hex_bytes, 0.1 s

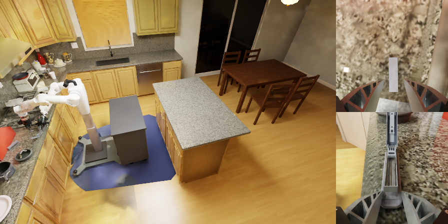R -1517 1436 1389, 12 50 -86, -99 0 -14, 27. L -1637 1411 1389, -10 99 -5, -46 -1 89, 27. Camera 1444, 0 64 77, 100 0 0

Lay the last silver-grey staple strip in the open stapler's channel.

800800800800800800FFF7FE8018208017F17E9B2A
